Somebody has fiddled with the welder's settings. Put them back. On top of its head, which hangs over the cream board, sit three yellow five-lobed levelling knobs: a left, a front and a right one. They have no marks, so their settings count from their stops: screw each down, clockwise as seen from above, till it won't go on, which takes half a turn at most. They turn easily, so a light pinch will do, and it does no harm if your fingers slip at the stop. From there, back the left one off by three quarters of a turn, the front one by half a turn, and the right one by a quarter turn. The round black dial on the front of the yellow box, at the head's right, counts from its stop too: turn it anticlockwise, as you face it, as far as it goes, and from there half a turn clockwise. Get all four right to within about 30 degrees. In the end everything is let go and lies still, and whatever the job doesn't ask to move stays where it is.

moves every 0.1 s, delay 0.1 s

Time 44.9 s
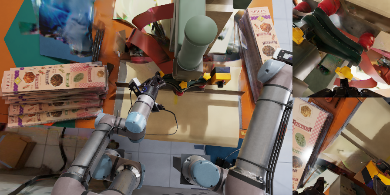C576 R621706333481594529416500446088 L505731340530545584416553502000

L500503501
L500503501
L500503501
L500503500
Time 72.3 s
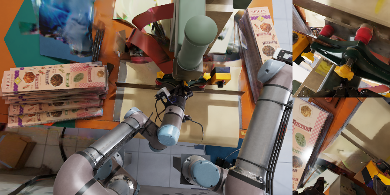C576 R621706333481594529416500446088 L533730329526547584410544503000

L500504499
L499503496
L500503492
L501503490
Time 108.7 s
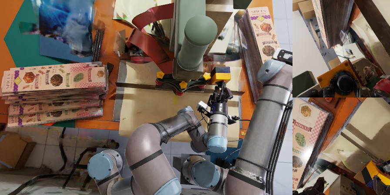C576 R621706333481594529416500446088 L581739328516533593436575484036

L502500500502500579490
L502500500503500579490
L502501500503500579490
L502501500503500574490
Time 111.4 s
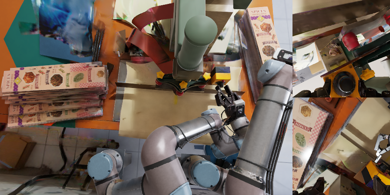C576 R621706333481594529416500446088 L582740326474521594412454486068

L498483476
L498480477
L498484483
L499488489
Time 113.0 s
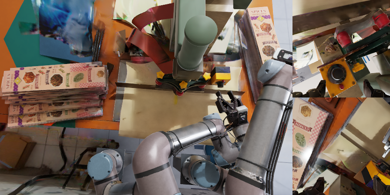C576 R621706333481594529416500446088 L581734319474520594412454486071

hold
hold
hold
hold
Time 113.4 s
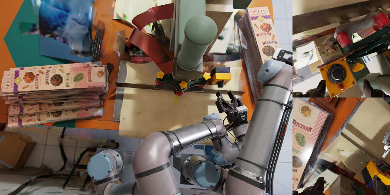C576 R621706333481594529416500446088 L581734319474520594412454486071

hold
hold
hold
hold
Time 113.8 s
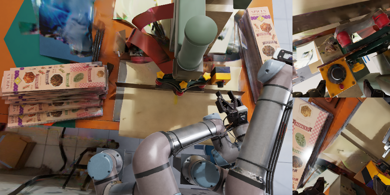C576 R621706333481594529416500446088 L581734319474520594412454486071

done
